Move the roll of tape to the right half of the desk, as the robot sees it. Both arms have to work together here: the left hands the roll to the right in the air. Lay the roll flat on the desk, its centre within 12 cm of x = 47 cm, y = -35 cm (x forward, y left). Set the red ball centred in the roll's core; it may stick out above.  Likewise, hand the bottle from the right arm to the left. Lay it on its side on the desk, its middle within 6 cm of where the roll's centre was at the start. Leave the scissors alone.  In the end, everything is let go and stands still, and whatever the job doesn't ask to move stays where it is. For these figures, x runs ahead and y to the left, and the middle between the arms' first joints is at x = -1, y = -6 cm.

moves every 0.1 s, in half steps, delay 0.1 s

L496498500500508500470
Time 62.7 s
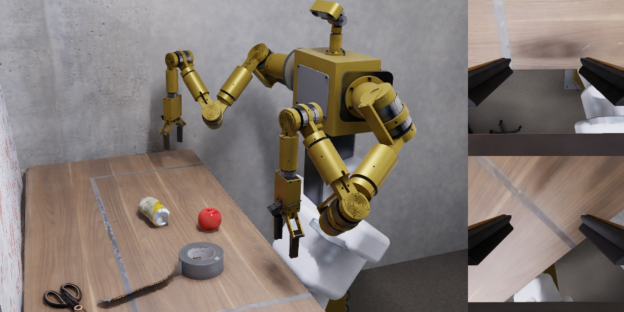C519 R433687806498600502543499590091e476640784 L536686588500600501467500594091e574639561

R506506502 L492496499500514500470
R506506502 L480492501501526503479e505468481
R504504501 L474490501501536503500e505460474
R504502501 L471486491499540504500
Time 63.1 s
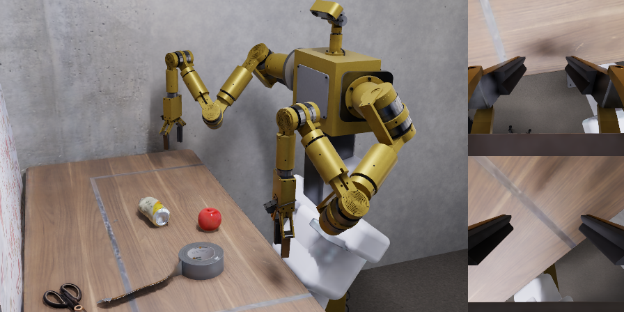C519 R433687806498600502543499590091e476640784 L533685589499600502484498599059e573636561

R504502501 L464486499500548504500
L458486504500554504500
L456488505500556504500e485470494
L456488505502556505500e488468493
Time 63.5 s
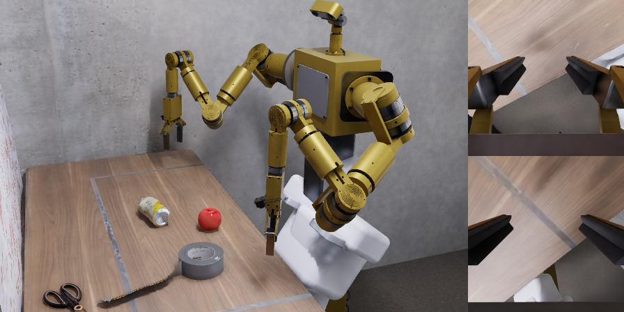C519 R433687806498600502543499590091e476640784 L525683590496600502523498597060e570632560

L458488497503556503500
L457492501503556503500
L456494503503556503500
L457498505503558503500
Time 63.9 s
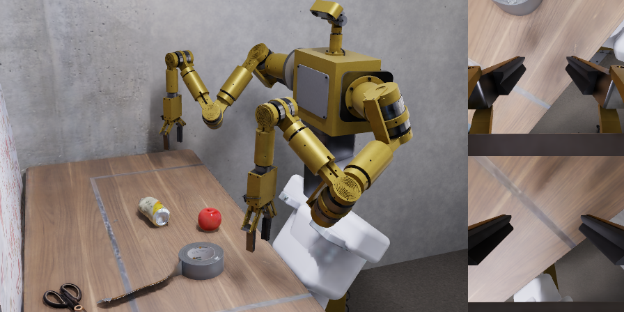C519 R433687806498600502543499590091e476640784 L516682590496600506563498578060e567628560

L456500505503556503500
L456502505504556501500
L457502505504556501500
L457504505506556502500
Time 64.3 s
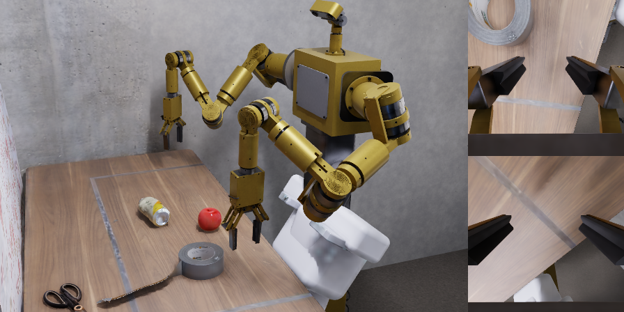C519 R433687806498600502543499590091e476640784 L507683591497599510591498542060e561625563

L457506505506556502500
L457508505504556500500
L455510507504558500500
L457510507504552500500
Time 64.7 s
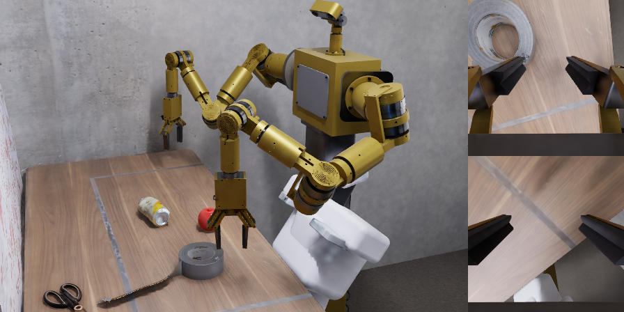C519 R433687806498600502543499590091e476640784 L498685592502599514600499498060e554621568

L462510505504548500500
L466508504504542501500
L470506506504534501500
L479504505504526500500
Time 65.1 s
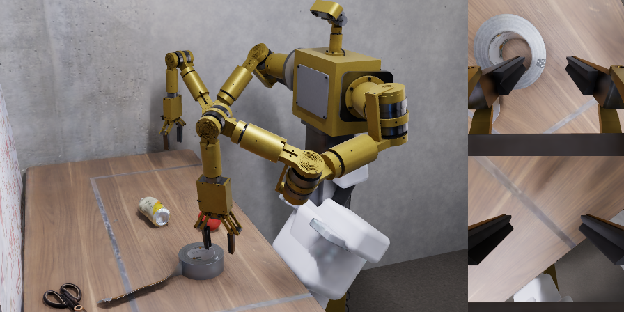C519 R433687806498600502543499590091e476640784 L490688593506599515593500462060e547617575

L486502503503518499500
L490500503500510500500
L495500502500506500500
hold
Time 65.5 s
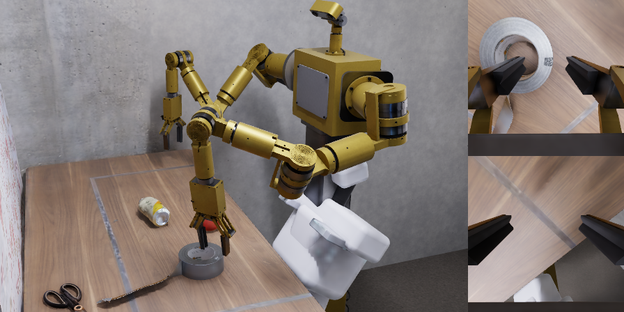C519 R433687806498600502543499590091e476640784 L487689594509599515587500451060e543614579

hold
hold
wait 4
L500510500
L501520503
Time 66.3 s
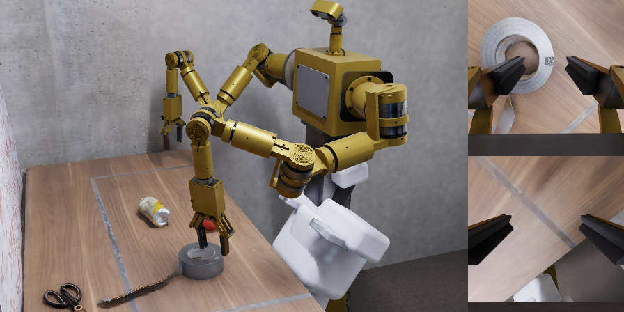C519 R433687806498600502543499590091e476640784 L487689594508599515587500450060e543614579

L503530503
L507542505
L507538505503500499500
L507532505
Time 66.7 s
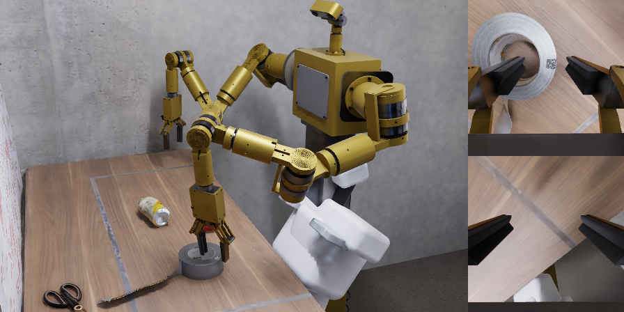C519 R433687806498600502543499590091e476640784 L487695595508599515587500450060e544617579

L504524501
L504520501
L504512501
L502508501
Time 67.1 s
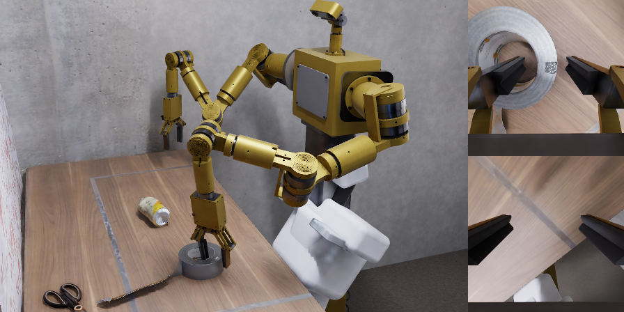C519 R433687806498600502543499590091e476640784 L488699595509598516587500450060e545620579

L500504500
hold
hold
hold
L500500500500500500460
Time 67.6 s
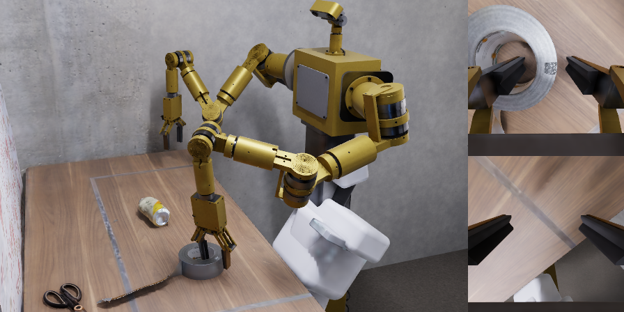C519 R433687806498600502543499590091e476640784 L488700595509598516587500450060e545620579

L500500500500500500460
L500500500500500500460
L500500500500500500470
L500500500500500500473
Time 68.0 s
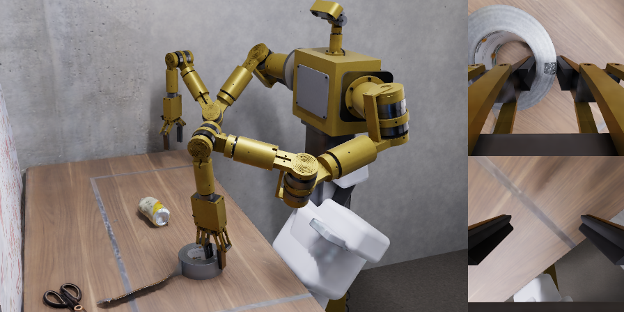C519 R433687806498600502543499590091e476640784 L488700595509598516587500450027e545620579

L500500500500500500473
L500500500500500500473
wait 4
R502490490499494502466 L501486503500498500490
R505478481499486502466 L500472504500496500490
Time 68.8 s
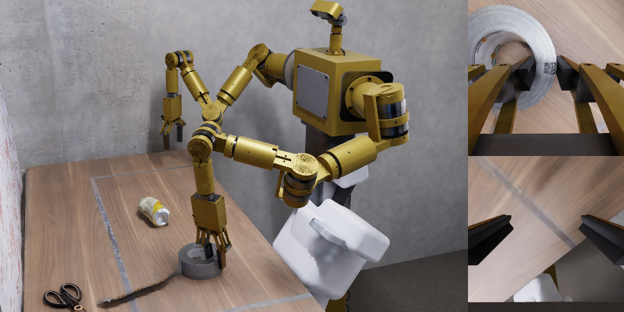C519 R433687806498600502542499591086e476639783 L488700595509598516587500451027e545620579

R509458465498476506475e514460456 L500450511500494500490
R509442454497470507494e521446439 L498428516499490502490
R515426431495462509500 L495410524499488502490
R515416426496454511500 L496398528499486502490
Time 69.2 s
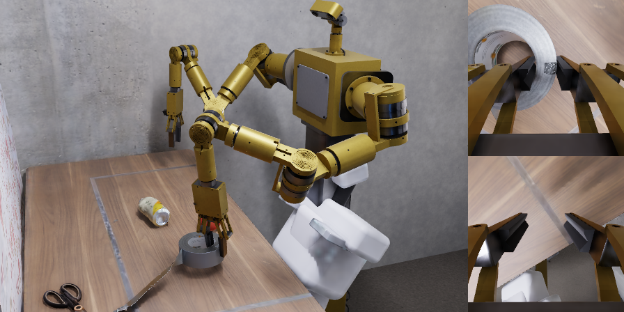C519 R436678799495600501523500597055e479632776 L489689598508598516590499457028e544616578

R517410421495450513500e534426438 L493390540501484503490
R518408417495446513500e546410429 L493388553501484503490
R524408400493444512500 L496396569499482504490
R524412400493444512500 L496404580499480504490
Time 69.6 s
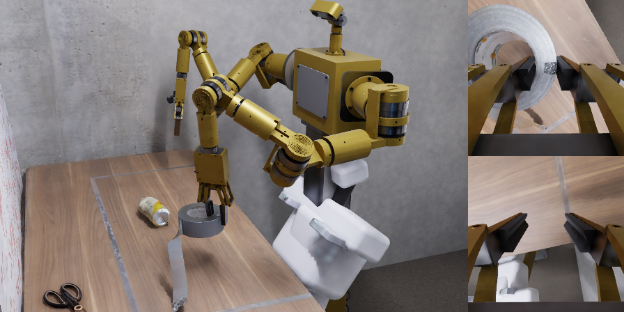C519 R440660783487599495485503599055e485618765 L489668606506598517596499470028e540606581

R524418400492442510500 L498418591501482503490
R524424400492440510500e548428463 L498426602499480502490
R527432399492440510500e551434466 L501442611499480502490
R532436390490440509500 L502454616499482502490
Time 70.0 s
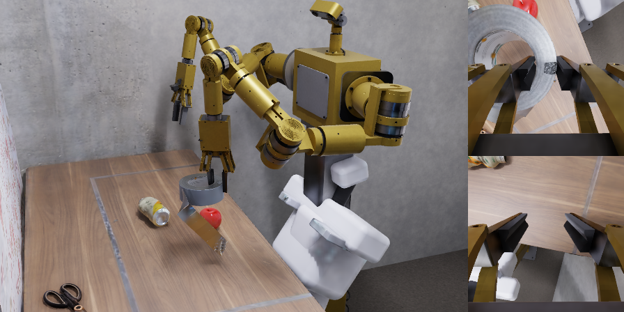C519 R445644763484597484444505583055e492605758 L489652626503598517599499488028e535599589

R532444392490440509500 L503468618499482502490
R532450392493440508500 L501476622499482502490
R531460394493442508500 L503482623500484500490
R532466392491442507500 L505486624500484500490
